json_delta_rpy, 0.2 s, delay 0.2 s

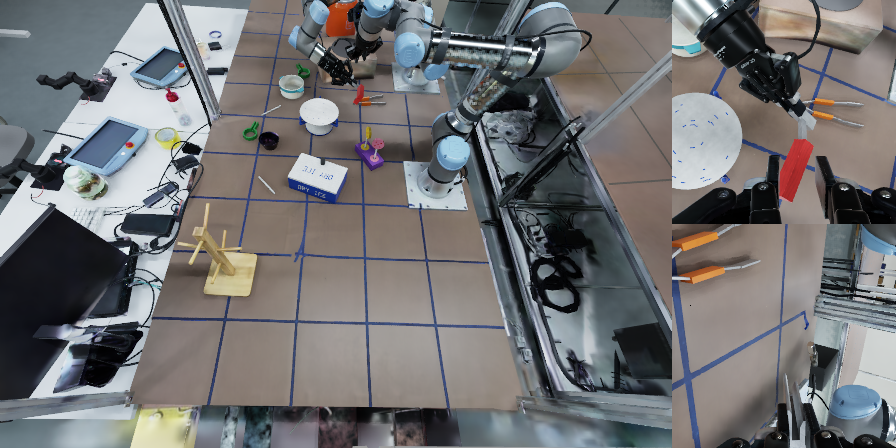R 366 -57 176, -84 27 -47, -50 -6 86, 13. L 363 59 364, 5 -52 -85, -93 -35 16, 28. Camera 467 1124 1014, -4 -47 -88, -100 -2 5

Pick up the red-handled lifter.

{"right": {"grip": 0.00}, "left": {"position": {"x": 0.6, "y": -1.3, "z": -2.9}, "rotation": {"roll": 0.0, "pitch": -0.3, "yaw": -0.3}}}
